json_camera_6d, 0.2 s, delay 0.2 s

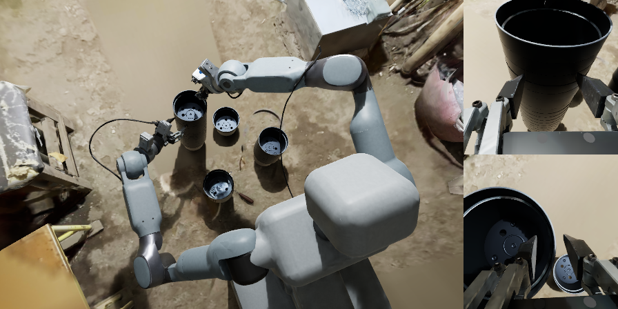R -141 -256 1210, -48 1 88, 51 -81 29, 34. L -216 -133 1207, 44 -57 69, 86 49 -14, 61. Camera 1502, 0 -28 -96
{"right": {"position": [-0.141, -0.256, 1.210], "rotation": [-0.717, -0.583, -0.381, 0.507, -0.812, 0.290], "gripper": 0.034}, "left": {"position": [-0.216, -0.133, 1.207], "rotation": [0.259, -0.655, -0.709, 0.859, 0.492, -0.141], "gripper": 0.061}}

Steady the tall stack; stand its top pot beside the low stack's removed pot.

{"right": {"position": [-0.140, -0.258, 1.210], "rotation": [-0.715, -0.587, -0.380, 0.509, -0.810, 0.292], "gripper": 0.034}, "left": {"position": [-0.215, -0.133, 1.208], "rotation": [0.259, -0.655, -0.709, 0.859, 0.492, -0.141], "gripper": 0.060}}
